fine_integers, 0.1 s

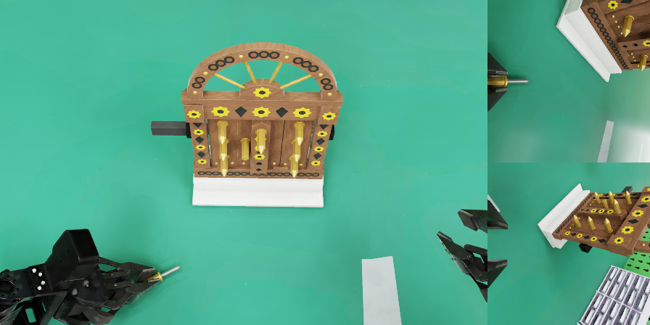R 422 -203 184, 68 45 -57, 65 -73 21, 33. L 415 200 18, 36 -74 -57, -90 -44 -1, 11. Camera 140 55 832, 50 0 -86, 1 -100 0
42214,-20348,18369,-24317,-10919,-13678,3272,41476,19993,1827,20493,-12830,10802,1059

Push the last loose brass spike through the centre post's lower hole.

42208,-20328,18361,-24321,-10912,-13680,3301,41480,19991,2167,20508,-12832,10787,0
